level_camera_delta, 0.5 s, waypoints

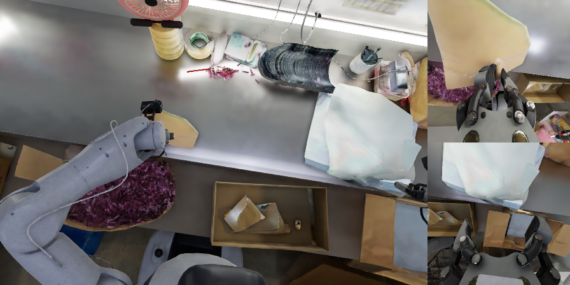R 691 804 31, 10 90 43, 99 -12 4, 120. L -126 944 199, 7 98 20, 99 -9 7, 8. Camera 1071, 6 98 19, 100 -6 0

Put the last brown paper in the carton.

R500500500500500500501 L653497374488518490492
